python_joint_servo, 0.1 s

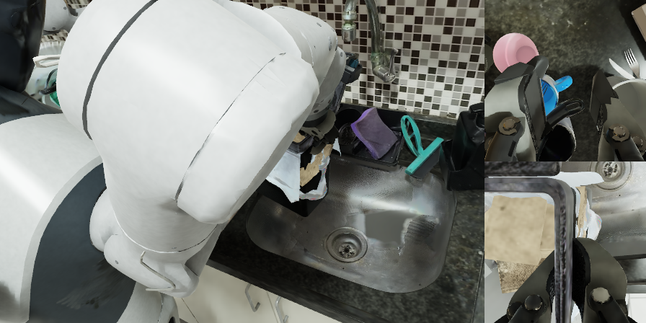R joints 112 -62 -101 -134 81 17 31, 330 -298 241, 39 12 -91, -24 -94 -23, 6. L joints 97 48 -115 -118 -47 0 -34, 423 146 298, 43 -40 -81, -60 -80 7, 28. Camera -171 -520 731, 57 46 -68, 45 -87 -21
right.servo_j([1.952, -1.077, -1.770, -2.342, 1.411, 0.301, 0.543])
right.gripper.move(0.006)
left.servo_j([1.697, 0.839, -2.011, -2.067, -0.821, -0.006, -0.594])
left.gripper.move(0.028)

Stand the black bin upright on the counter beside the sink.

right.servo_j([2.010, -1.109, -1.730, -2.313, 1.428, 0.307, 0.622])
right.gripper.move(0.000)
left.servo_j([1.696, 0.782, -1.970, -2.037, -0.755, -0.072, -0.578])
left.gripper.move(0.026)
